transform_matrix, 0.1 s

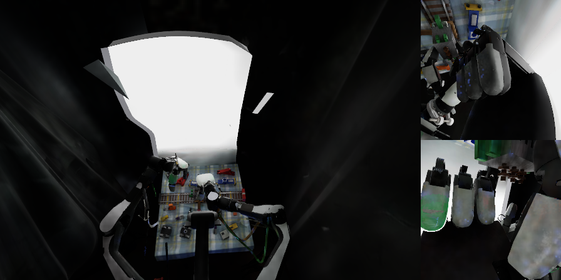R 498 37 82, 0 76 -65, -100 0 1, 43, tips 53 112 66, 60 44 72, 27 85 -6, 44 78 -15, 57 75 -29. L 509 141 179, -54 -31 -78, 82 -41 -40, 95, tips 31 -134 74, 36 -13 84, 19 -77 4, 34 -75 -9, 48 -74 -22. Camera -47 -45 1183, 64 0 -77, -3 -100 -3
right matrix: -0.011 -1.000 -0.004 0.498 -0.646 0.004 0.764 0.037 -0.763 0.010 -0.646 0.082; gripper: 0.043; thumb: 0.053 0.112 0.066; index: 0.060 0.044 0.072; middle: 0.027 0.085 -0.006; ring: 0.044 0.078 -0.015; little: 0.057 0.075 -0.029
left matrix: 0.202 0.817 -0.540 0.509 0.857 -0.414 -0.306 0.141 -0.473 -0.401 -0.784 0.179; gripper: 0.095; thumb: 0.031 -0.134 0.074; index: 0.036 -0.013 0.084; middle: 0.019 -0.077 0.004; ring: 0.034 -0.075 -0.009; little: 0.048 -0.074 -0.022

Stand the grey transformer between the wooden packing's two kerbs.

right matrix: -0.001 -1.000 -0.002 0.499 -0.640 -0.001 0.768 0.039 -0.768 0.002 -0.640 0.085; gripper: 0.028
left matrix: 0.120 0.861 -0.494 0.514 0.814 -0.370 -0.448 0.132 -0.569 -0.348 -0.745 0.151
